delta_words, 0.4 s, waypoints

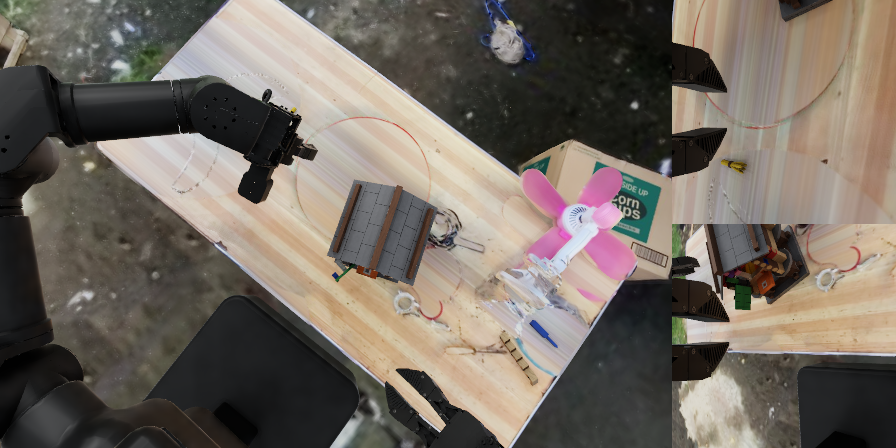R 101 681 -138, -46 79 41, -67 0 -74, 22. L -81 835 326, 20 92 32, -86 1 52, 38. Camera 985, 0 98 18, 100 0 0

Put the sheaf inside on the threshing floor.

R right 0 open 1 L left 69 down 83 away 101 tipaway 2 cw 3 tipright 1 open 1
